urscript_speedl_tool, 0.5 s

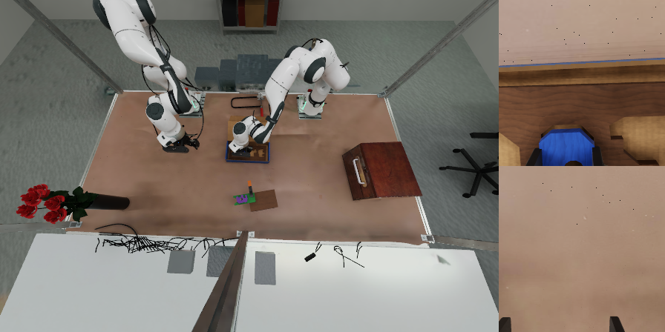R -375 823 388, 0 100 0, -100 0 3, 75. L -58 1032 445, 0 100 0, -100 0 8, 39. Camera 1063, -1 95 31, 100 1 0

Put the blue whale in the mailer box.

speedl(in_tool([0.000, 0.000, 0.000, 0.00, 0.00, 0.00]), a=5) # right
rq_move(41) # right
speedl(in_tool([0.000, 0.002, 0.017, 0.00, 0.00, 0.00]), a=5) # left
rq_move(254) # left
